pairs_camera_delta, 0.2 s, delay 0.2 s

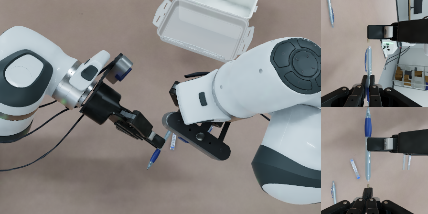R 49 7 693, -33 16 93, -81 -55 -19, 2. L -7 73 673, 80 57 19, 33 -15 -93, 8. Camera 799, 1 -43 -90

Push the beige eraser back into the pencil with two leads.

R: position x=+0 y=+3 z=-2 rotation rx=+0.0 ry=+0.0 rz=+0.1 grip=-1 | L: rotation rx=+0.1 ry=+0.0 rz=+0.0 grip=-3
